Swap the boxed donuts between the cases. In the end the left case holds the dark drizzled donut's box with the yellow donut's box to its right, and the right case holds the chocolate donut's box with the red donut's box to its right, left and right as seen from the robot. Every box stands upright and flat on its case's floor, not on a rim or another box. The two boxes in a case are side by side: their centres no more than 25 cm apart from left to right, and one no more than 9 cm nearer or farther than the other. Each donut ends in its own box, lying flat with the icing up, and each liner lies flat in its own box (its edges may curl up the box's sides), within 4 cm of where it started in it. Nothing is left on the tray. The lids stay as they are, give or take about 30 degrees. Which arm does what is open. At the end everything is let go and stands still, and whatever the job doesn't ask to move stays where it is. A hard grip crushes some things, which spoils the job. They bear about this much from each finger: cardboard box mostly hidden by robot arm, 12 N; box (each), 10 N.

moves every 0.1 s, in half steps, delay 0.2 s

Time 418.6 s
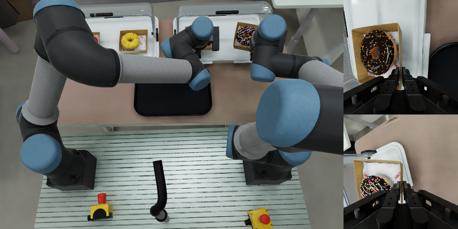C566 R583708418511589544478546414007 L525727436501589545502545411007

hold
L499504511
L498508519496500498500
L499516522
L498518519
L498522514497500501500
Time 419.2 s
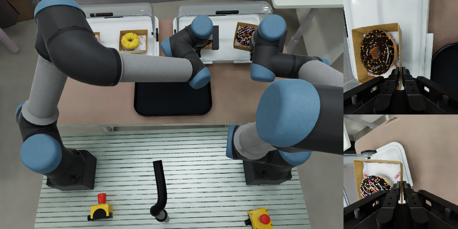C566 R583708418511589544478546414007 L525727437501590544502544410007

L498524513496500500500
L498526508
L498528508496502498500
L497524505
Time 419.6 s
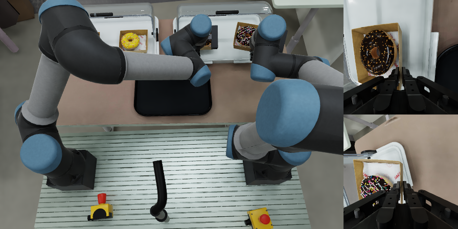C566 R583708418511589544478546414007 L525731440501591542502542409007

L498524504
L499518502
L497518501
L497514501
